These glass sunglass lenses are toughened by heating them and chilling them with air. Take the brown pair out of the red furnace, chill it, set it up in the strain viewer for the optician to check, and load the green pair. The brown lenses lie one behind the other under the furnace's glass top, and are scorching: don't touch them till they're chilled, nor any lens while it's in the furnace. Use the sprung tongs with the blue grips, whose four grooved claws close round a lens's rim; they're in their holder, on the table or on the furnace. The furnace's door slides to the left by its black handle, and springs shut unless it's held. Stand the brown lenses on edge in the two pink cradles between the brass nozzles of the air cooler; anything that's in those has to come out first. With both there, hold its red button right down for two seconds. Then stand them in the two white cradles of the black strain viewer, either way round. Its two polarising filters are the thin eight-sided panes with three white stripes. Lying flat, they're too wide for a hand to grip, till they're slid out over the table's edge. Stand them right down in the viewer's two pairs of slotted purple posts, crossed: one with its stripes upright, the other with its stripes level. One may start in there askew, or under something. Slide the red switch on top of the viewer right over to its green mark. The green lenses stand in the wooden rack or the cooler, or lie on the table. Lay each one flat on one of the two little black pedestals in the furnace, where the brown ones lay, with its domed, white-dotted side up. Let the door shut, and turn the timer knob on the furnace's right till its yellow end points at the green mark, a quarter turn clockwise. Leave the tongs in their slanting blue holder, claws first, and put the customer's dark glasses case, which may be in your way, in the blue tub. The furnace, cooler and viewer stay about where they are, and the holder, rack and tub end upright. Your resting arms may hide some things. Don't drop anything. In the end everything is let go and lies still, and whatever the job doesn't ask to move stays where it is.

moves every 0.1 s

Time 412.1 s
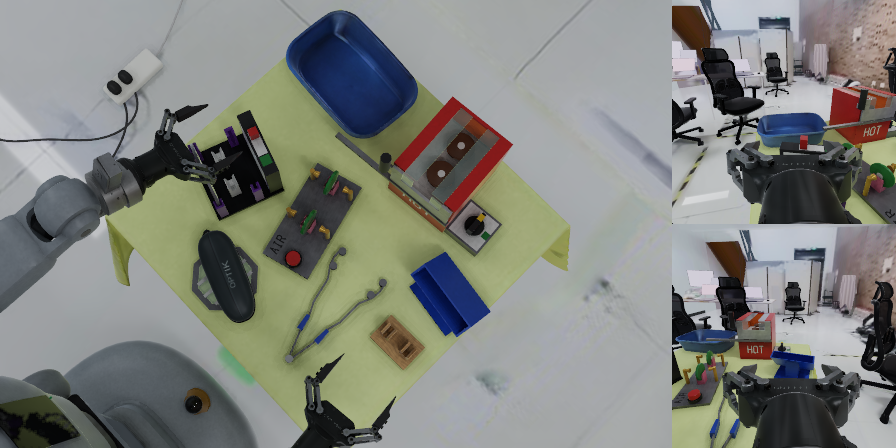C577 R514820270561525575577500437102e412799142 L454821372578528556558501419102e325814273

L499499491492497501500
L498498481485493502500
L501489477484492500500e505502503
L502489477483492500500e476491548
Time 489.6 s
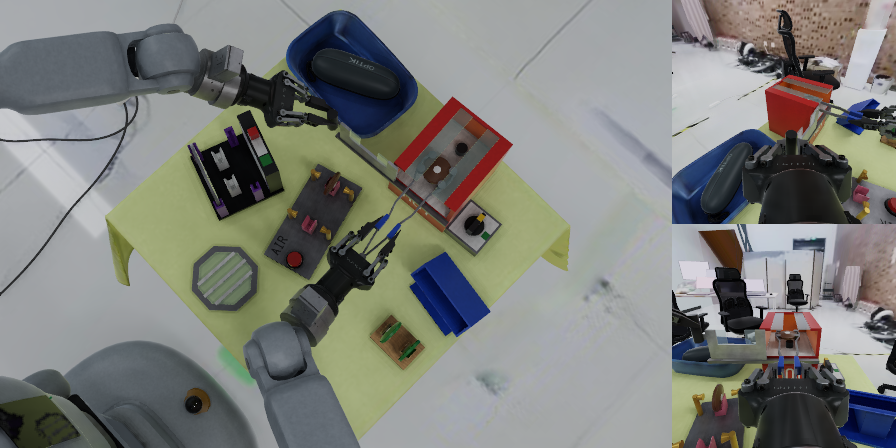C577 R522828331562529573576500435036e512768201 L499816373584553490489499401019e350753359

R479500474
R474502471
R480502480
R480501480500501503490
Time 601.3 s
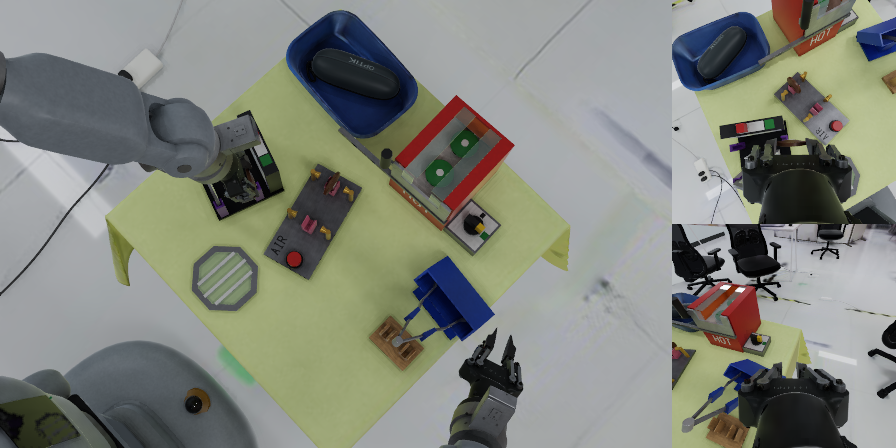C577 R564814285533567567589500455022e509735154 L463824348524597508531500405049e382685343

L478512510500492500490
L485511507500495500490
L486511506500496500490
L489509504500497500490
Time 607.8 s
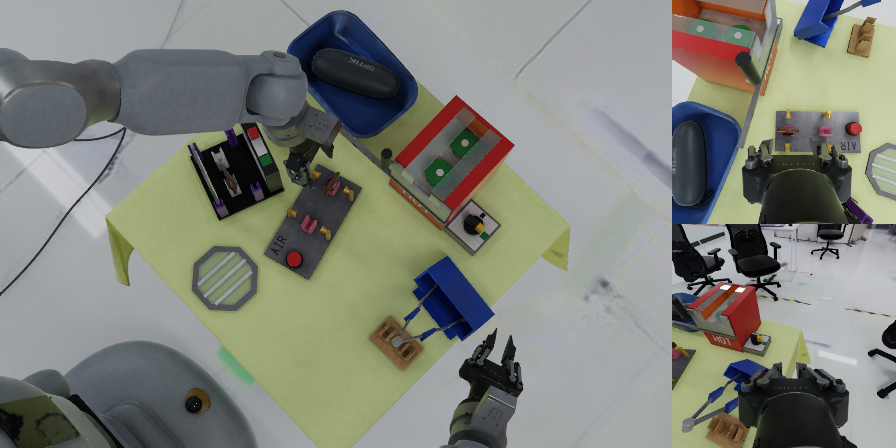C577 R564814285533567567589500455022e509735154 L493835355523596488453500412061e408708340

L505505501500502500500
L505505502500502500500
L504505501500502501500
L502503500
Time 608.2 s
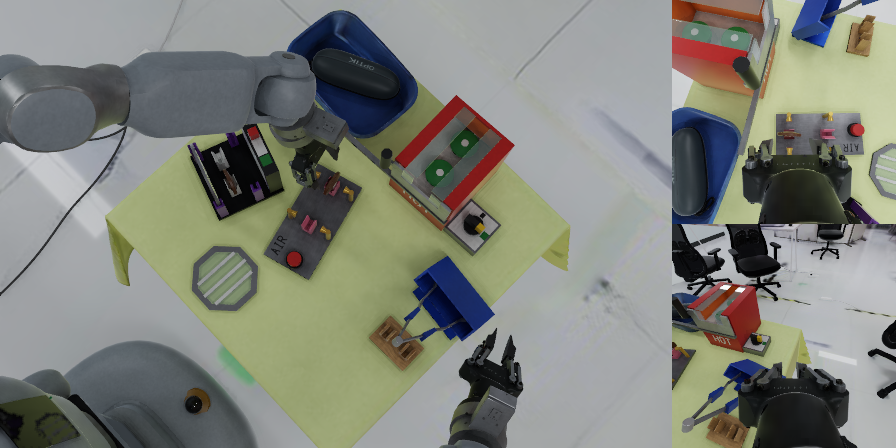C577 R564814285533567567589500455022e509735154 L495837354522597487451500413061e409711340

L500502502e498504503
L499502502e497503504
hold
hold
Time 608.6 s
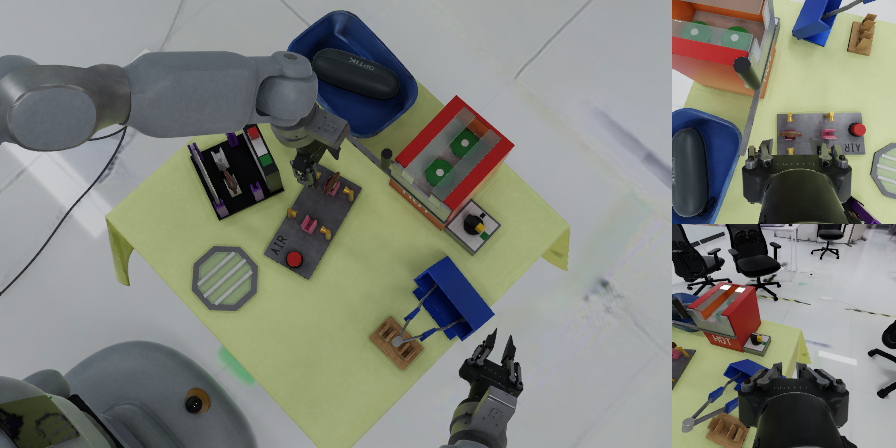C577 R564814285533567567589500455022e509735154 L495837355522597487450500413061e409713341

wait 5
L502510499
L504517498
L504519496
L505514497e500515503
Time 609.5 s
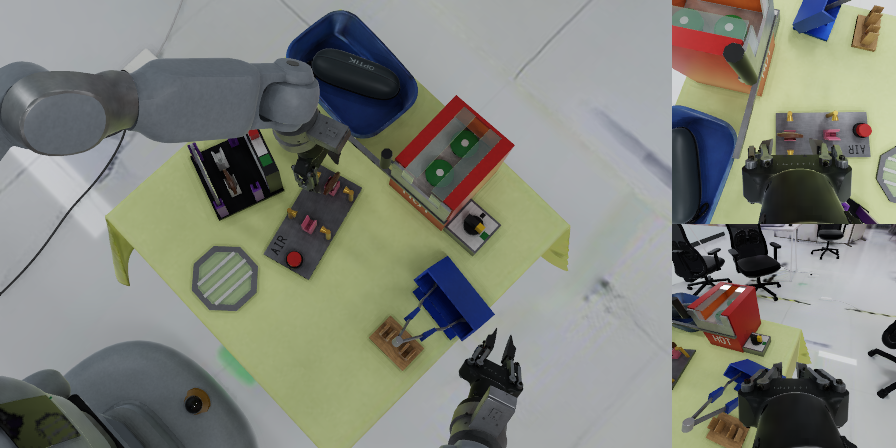C577 R564814285533567567589500455022e509735154 L496843354522597487450499413061e410717341

L504507499e497511505
L503506498
L503506500
L503508499
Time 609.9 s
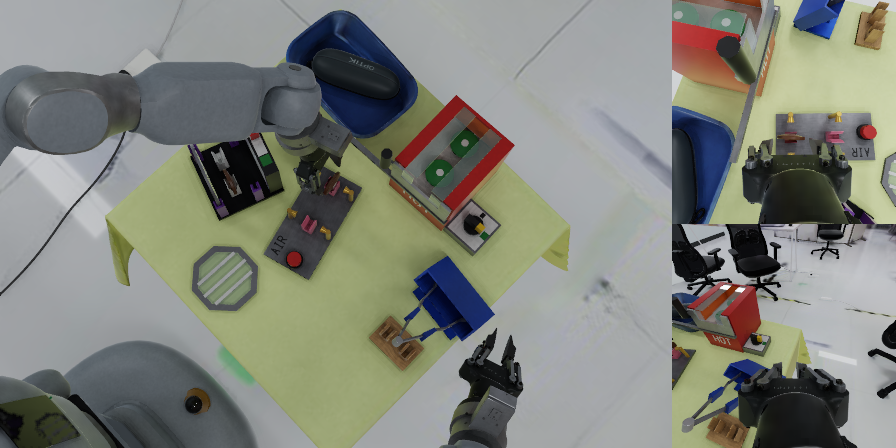C577 R564814285533567567589500455022e509735154 L497846354522597487451499413061e410721342

L504507498
L504506498
L503506498e499509502
L503505498e497508503
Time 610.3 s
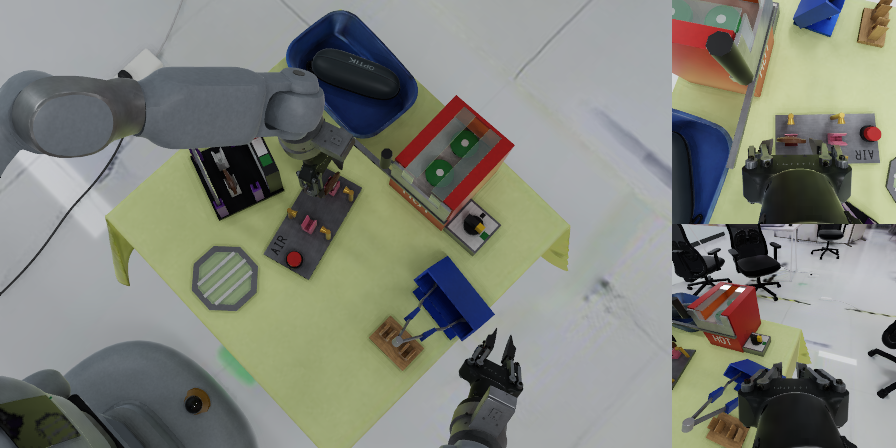C577 R564814285533567567589500455022e509735154 L497849353522597487450500413061e411723342

L502502499500500499479
L501500501500500499479
L500500500500500500485
L501499499500500500491
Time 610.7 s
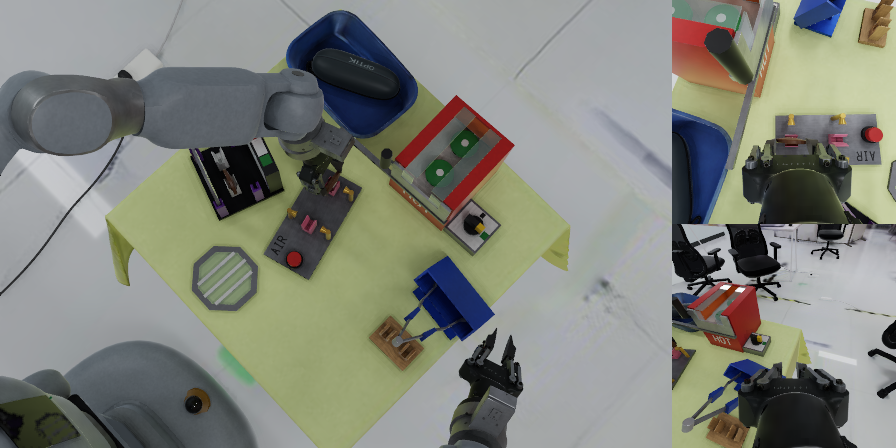C577 R564814285533567567589500455022e509735154 L498849353522597487451500413049e410724342

L501499499500500500491
L501499499500500500491
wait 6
L500486500
L500473500
L490461504498496500490
L478458506496491500490
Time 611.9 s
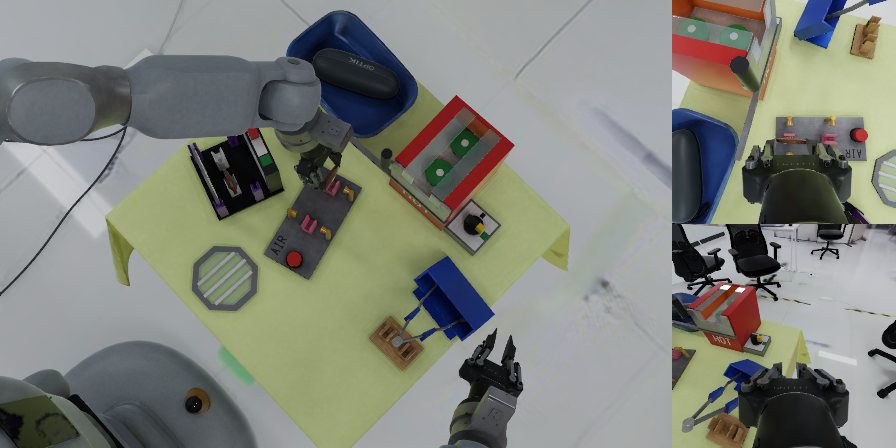C577 R564814285533567567589500455022e509735154 L496837354523596486454498411049e405716344

L470455508495489501490
L467455505494488501490
L465460504493486500490
L463466506492485500490
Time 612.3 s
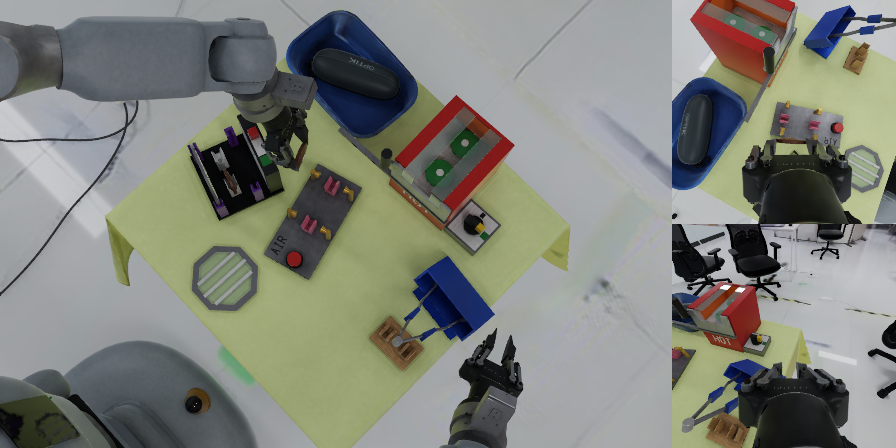C577 R564814285533567567589500455022e509735154 L482819358526595482473490404049e389703350

L462478505492484501490
L465487507493484501490e467481503
L477496502495491501490e487482496
L476501506496490501490
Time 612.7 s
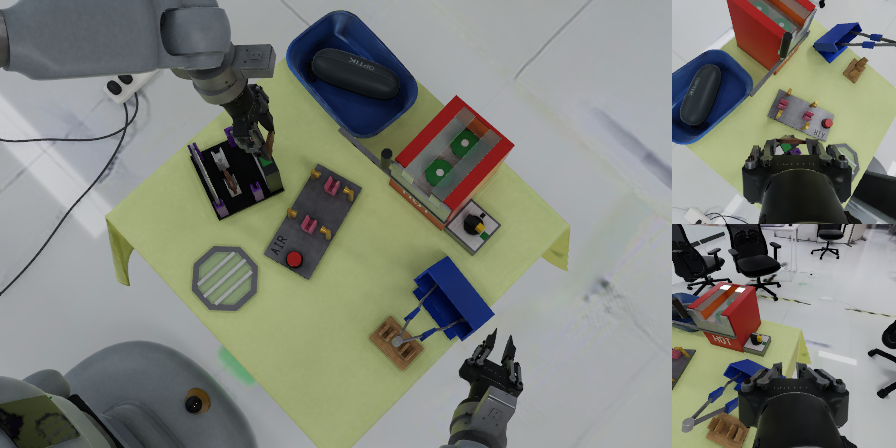C577 R564814285533567567589500455022e509735154 L471814360529593479492480402049e376697352

L470504506494485501490
L464513510493482501490
L467519506493483501490e478497502
L478514502496490501490e496490496
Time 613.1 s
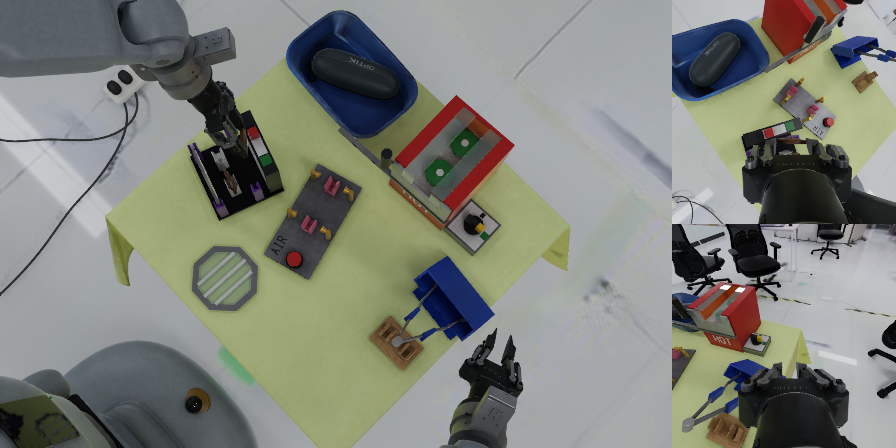C577 R564814285533567567589500455022e509735154 L460818363533591477515471405049e366697354

L480517505497491501490
L482521504496489500490
L476526505496489501490e495503502
L486515500497494501490e508494496
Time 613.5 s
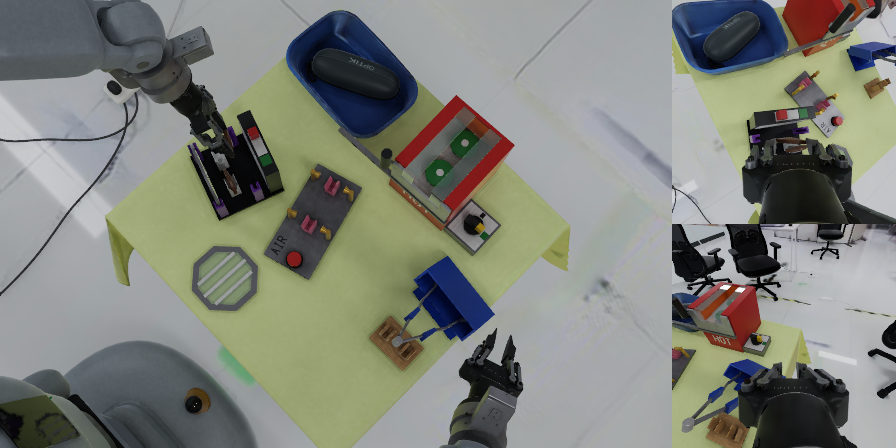C577 R564814285533567567589500455022e509735154 L453825364536590478528466410049e364697354

L490510501498496501490
L491510503498495500490
L487514504498494501490e505498499
L489513502498495501490e510495497
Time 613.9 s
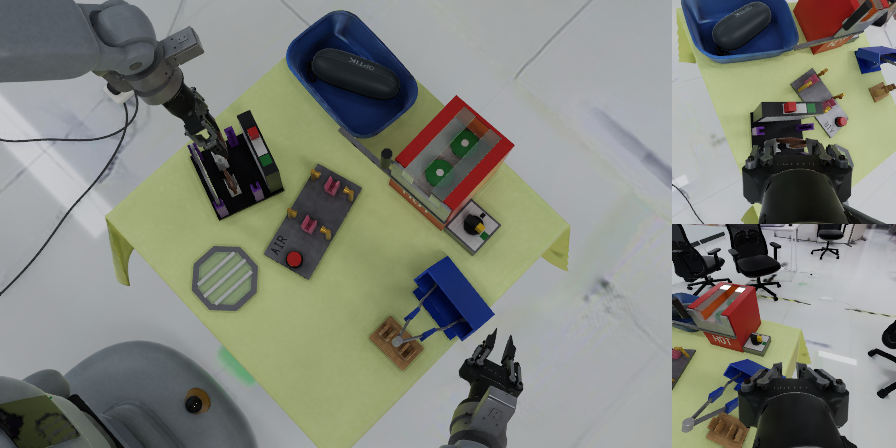C577 R564814285533567567589500455022e509735154 L450829365538590477534464413049e366696353

L491509501499497501490
L493506502499497500490
L493506501499497500490
L493508502499497500490e509496497
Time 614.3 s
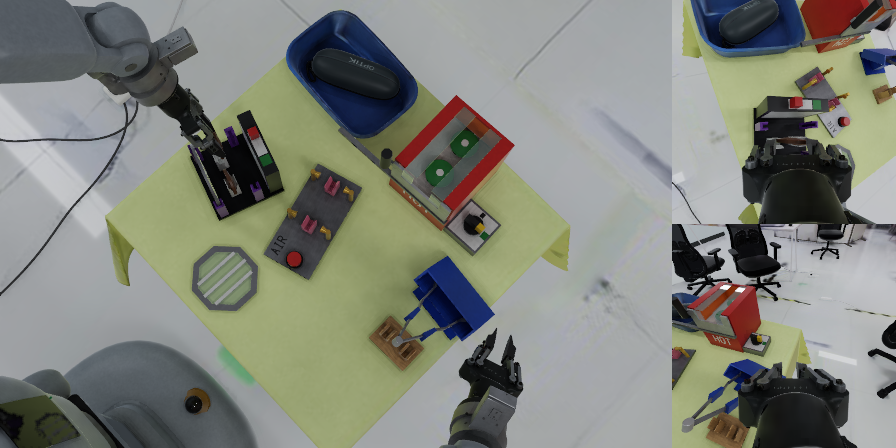C577 R564814285533567567589500455022e509735154 L448831365539589478538462415049e367695353

L493508501499497501490e512496496
L493506501
L497503501
L498502500
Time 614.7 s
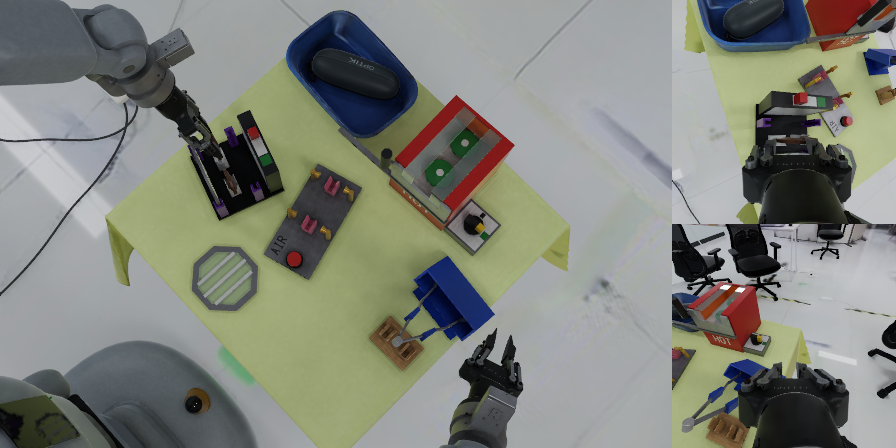C577 R564814285533567567589500455022e509735154 L447833366539590478540462416049e369695352

L498501500
L498501500
L499501501
L499501501
L499501501
L499502501
L498502501
L498501500
L499501500
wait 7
L499504500
L499507500
L499508500500499500490
L500507500
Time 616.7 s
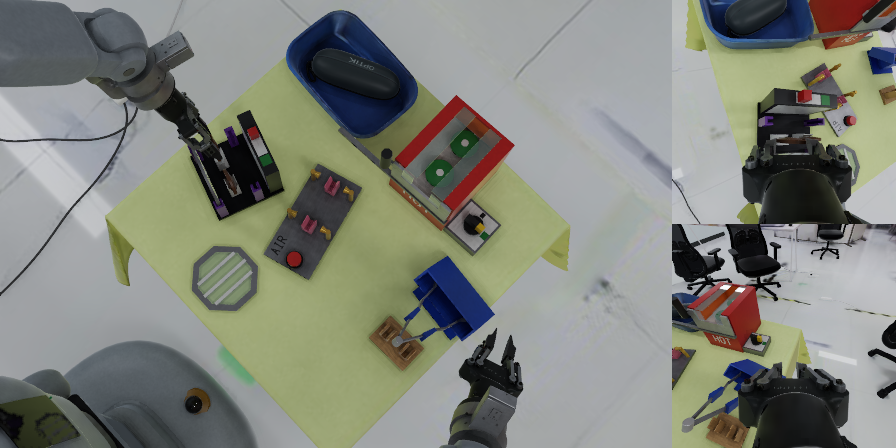C577 R564814285533567567589500455022e509735154 L446835366538590478540463416049e370696352

L500506500e511500498
L501507500e513500498
L500508501
L499508500
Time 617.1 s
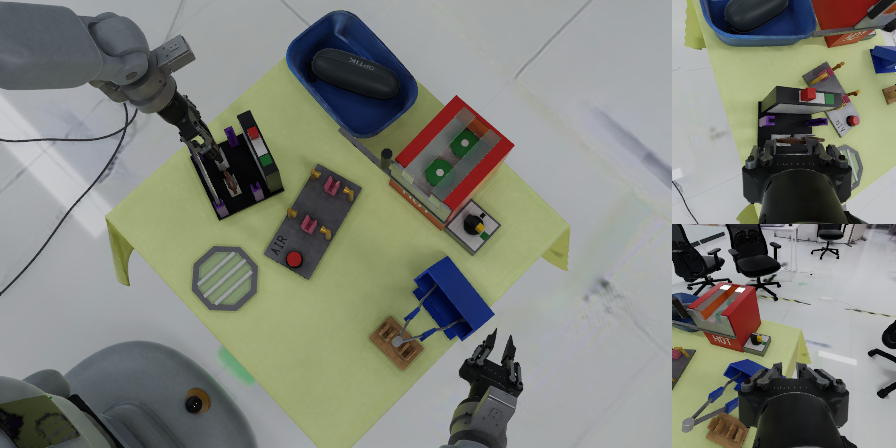C577 R564814285533567567589500455022e509735154 L446838366539590478540463417049e373697352

L500507500
L500506500
L501506500
L502506500
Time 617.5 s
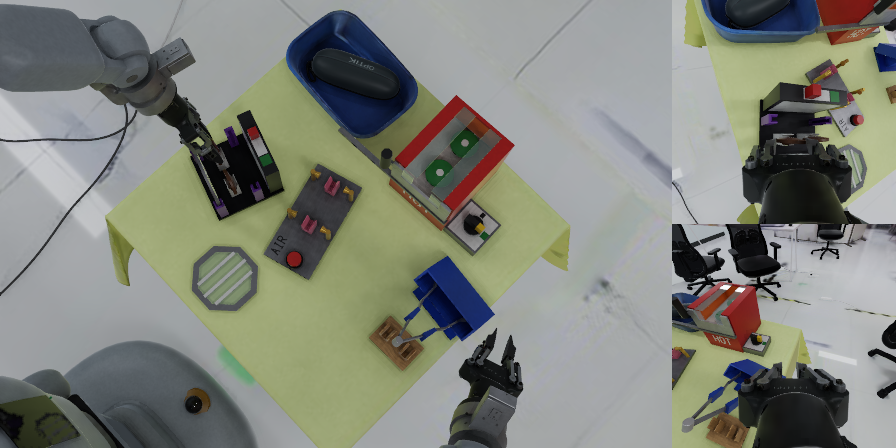C577 R564814285533567567589500455022e509735154 L446841366539590479541463417049e374698353

L502507499
L501507499e508504500
L501507500e508503499
L500504501500500500514
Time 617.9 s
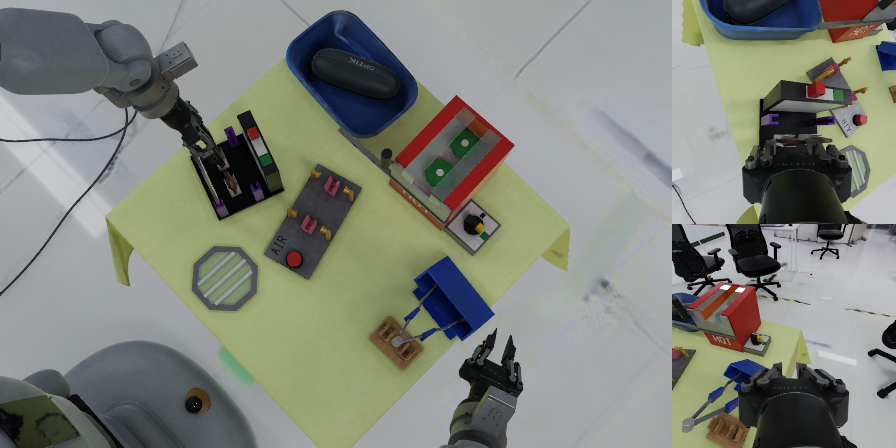C577 R564814285533567567589500455022e509735154 L446844366539590478540463417050e377700353

L500501501500500500506
hold
hold
hold
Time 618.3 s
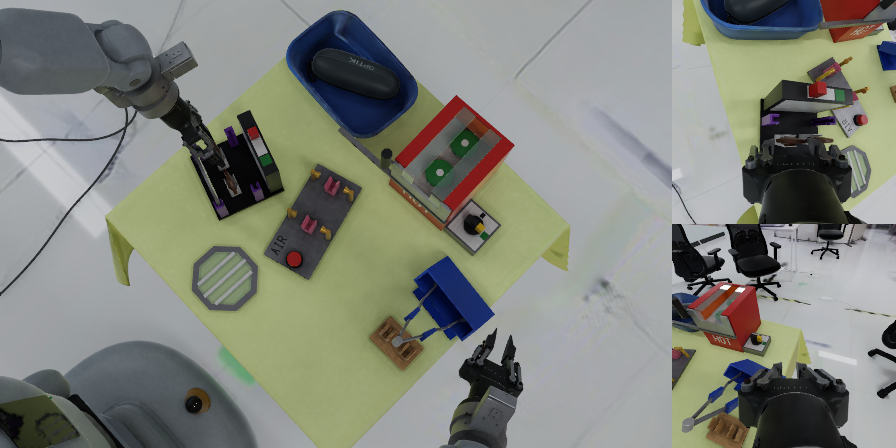C577 R564814285533567567589500455022e509735154 L446844366539590478540463417055e376699353

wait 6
L494487503
L488474506
L497471505503507501500
L507478500505515503500
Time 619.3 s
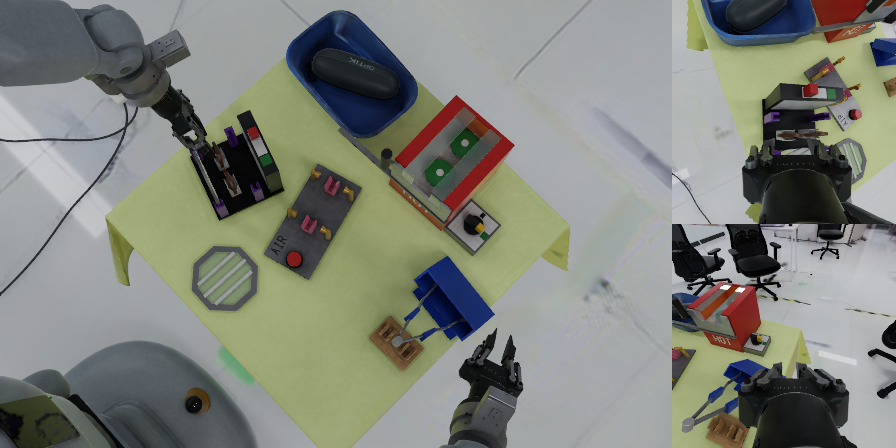C577 R564814285533567567589500455022e509735154 L444836367535591478534465413055e375694351

L515481497506518503494
L516483500506517502494
L511487497506518503493
L508489497507518503500
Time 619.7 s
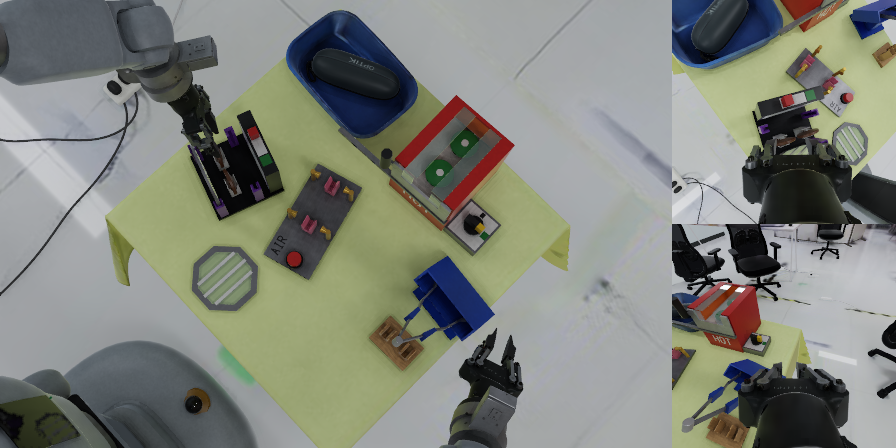C577 R564814285533567567589500455022e509735154 L448830366524595478511475404048e384690346

L506491495507517502494
L502492493506518503500
L499494491505518503494
L499495492506518503500
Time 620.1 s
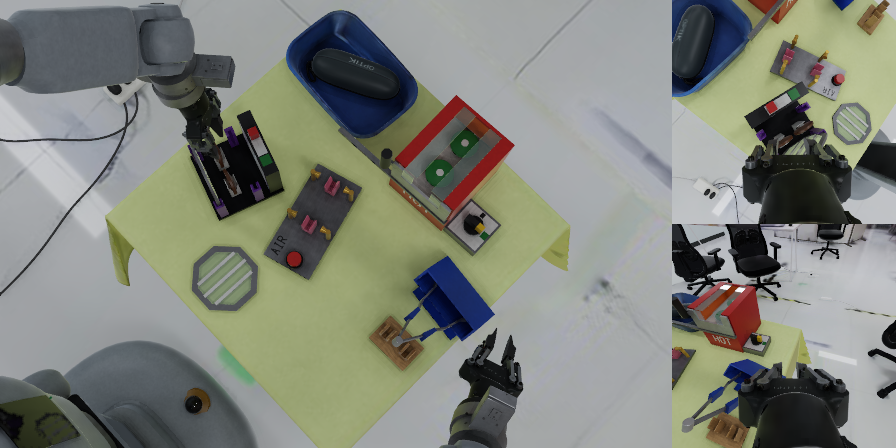C577 R564814285533567567589500455022e509735154 L448827364515597482486484402042e389686341

L496496492506517503495
L497496490506518503500e502493494
L496496491506518504495e499494496
L499495489505517503500
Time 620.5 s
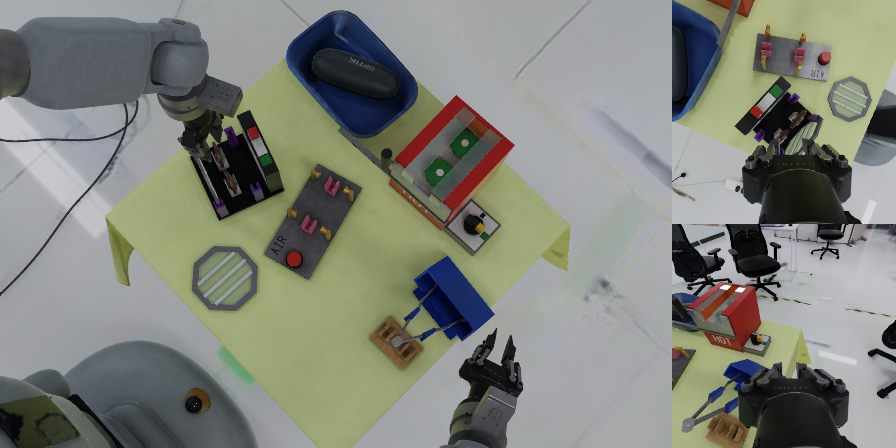C577 R564814285533567567589500455022e509735154 L446826361505599489461492408036e392683337

L498495490506518503494
L497495489506518503500
L497496490506518503494e495495499
L497496490506518503500e491498504
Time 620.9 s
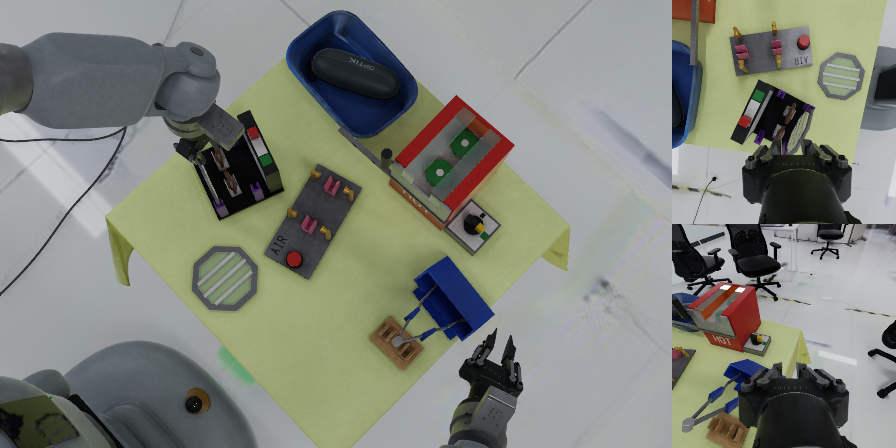C577 R564814285533567567589500455022e509735154 L445824359498600498438498421030e393680333

L499496488505517503495
L498495489505518503500
L498496490505517503495e496497500
L497497491505515503500e491500506
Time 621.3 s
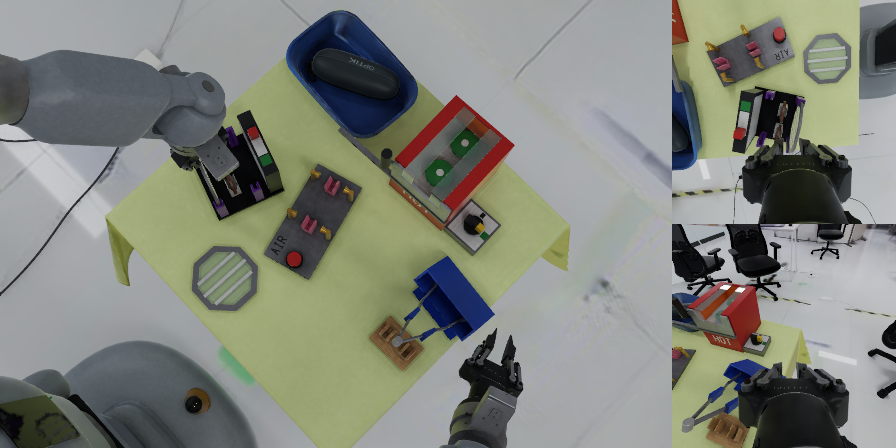C577 R564814285533567567589500455022e509735154 L444822356494599509421500439025e393678332

L499498490502511502500
L498498490502511502500
L498496493504513502500
L498497492504512502500e493501505
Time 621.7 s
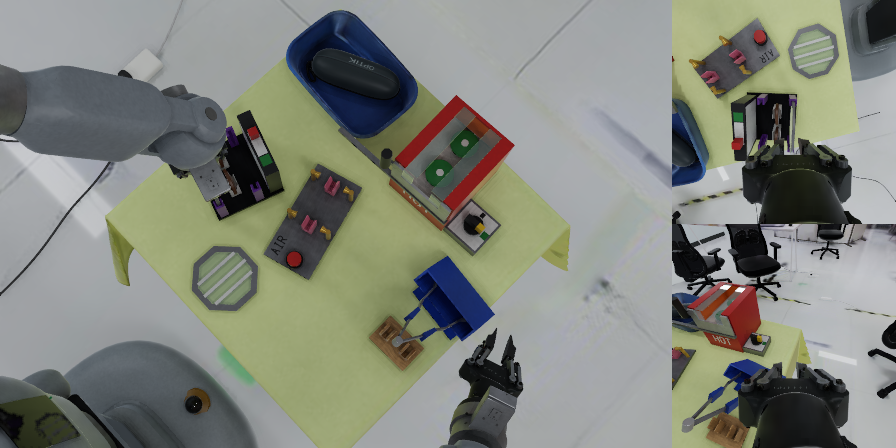C577 R564814285533567567589500455022e509735154 L443821354492599515411500454023e393676331

L499499495502506501500e491504510
L500502495
L500501497
L500501498
L500501498
L500501498
L500501498
L500500498
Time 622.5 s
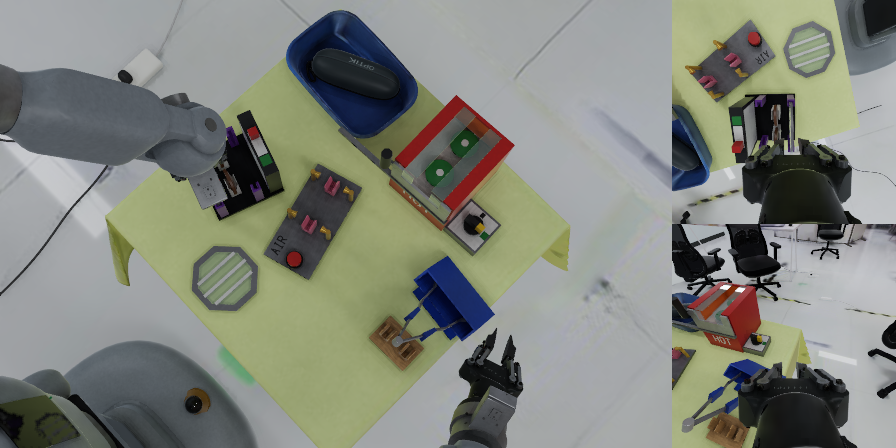C577 R564814285533567567589500455022e509735154 L443821353492598516410500457023e391678333

hold
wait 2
L499510500
L499518500
L497517499
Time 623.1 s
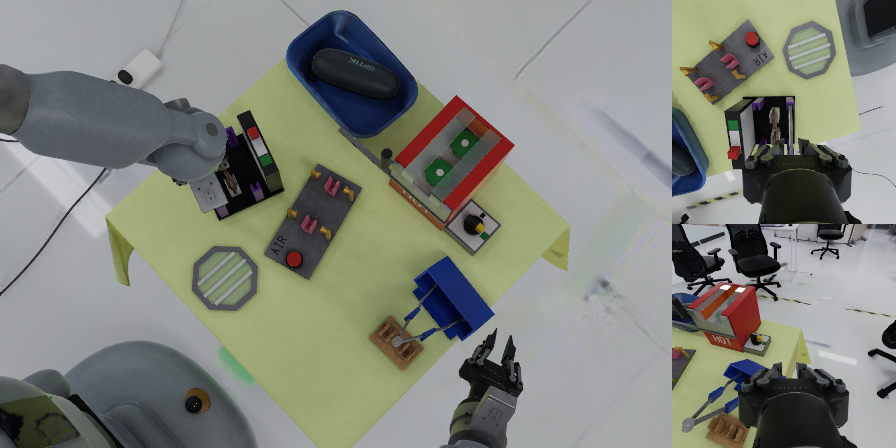C577 R564814285533567567589500455022e509735154 L442825352493598516410500457023e392680334

L498513502e497514513
L499512503e496514514
L499511500
L501506501
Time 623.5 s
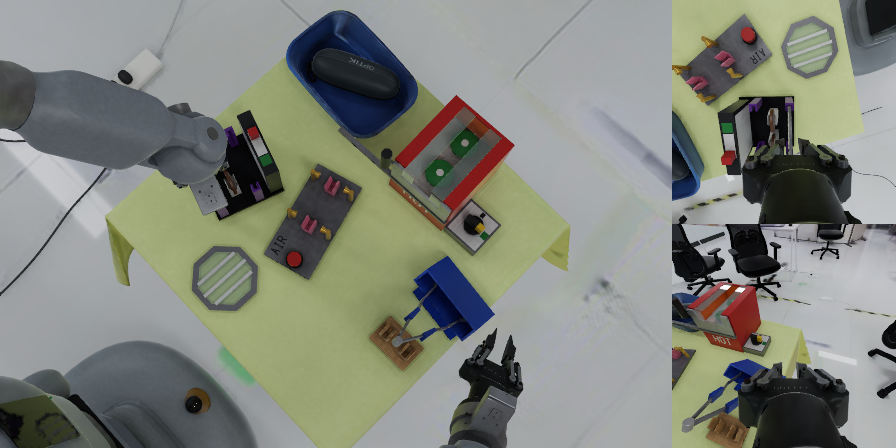C577 R564814285533567567589500455022e509735154 L442830353492598516410500457023e392684338

L501505502
L500507503
L499508503
L499508503
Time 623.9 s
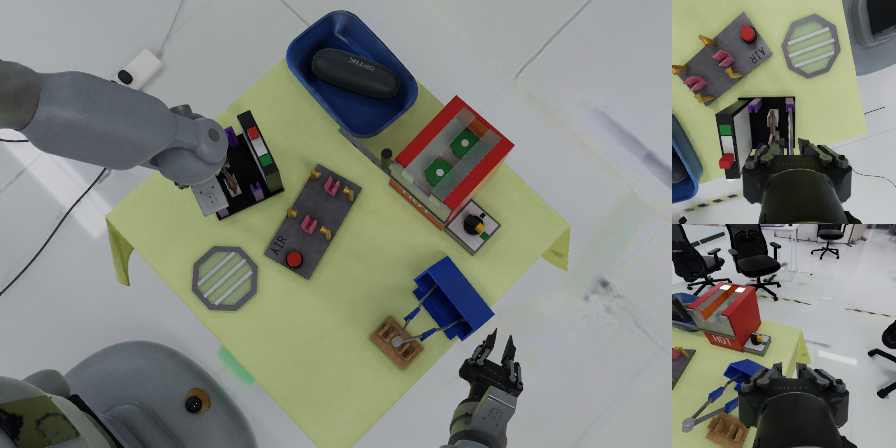C577 R564814285533567567589500455022e509735154 L442832353493598516410500457023e393686339

L499506503
L499503502500500500476e497505505
L500501502500500500476e497504504
L501500500500499500486
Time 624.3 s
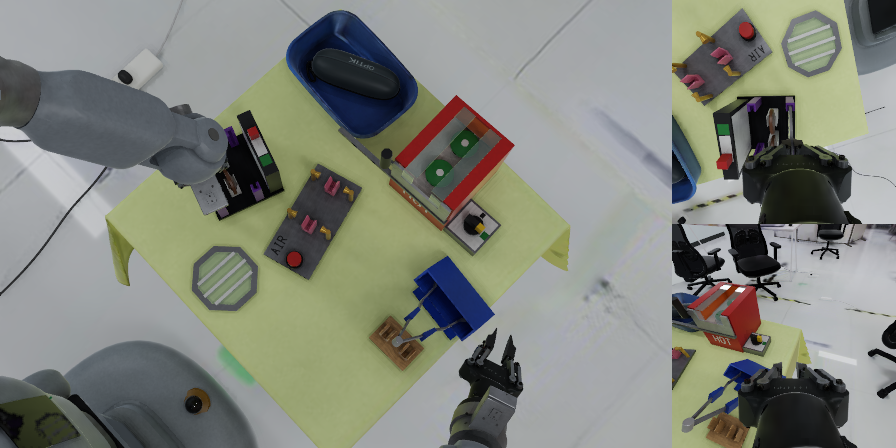C577 R564814285533567567589500455022e509735154 L441833353492598516410500457005e392687340

hold
hold
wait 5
L500489500
L500478500
